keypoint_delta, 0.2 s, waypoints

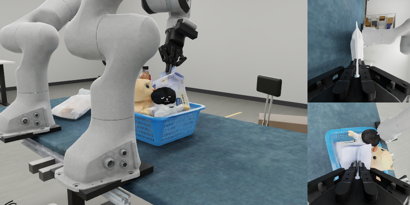R 62 111 1094, -17 86 -49, -80 -40 -44, 4. L -300 261 1444, -51 26 -82, -13 -97 -23, 5. Camera 342, 0 21 98, 100 0 0

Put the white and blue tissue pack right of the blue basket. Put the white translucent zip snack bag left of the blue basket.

R496478497496497497504501501 L501514505499500502497491499
